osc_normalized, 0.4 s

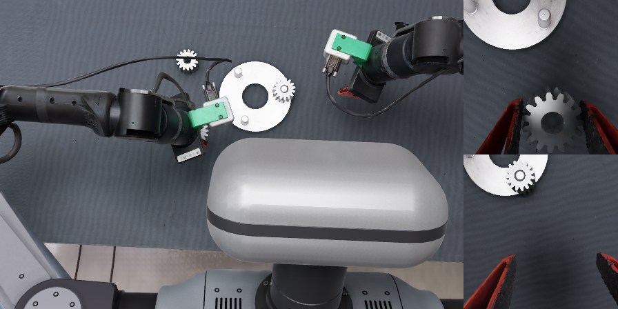R 386 -131 129, 12 31 -94, 93 -37 0, 61. L 291 135 83, 10 -32 -94, -95 -32 0, 42. Camera 100 71 1082, 15 0 -99, 2 -100 0

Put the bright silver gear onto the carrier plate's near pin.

[0.000, 0.000, 0.000, 0.000, 0.000, 0.000, -0.43, 0.052, -0.127, -0.005, 0.000, 0.000, 0.000, 1.00]
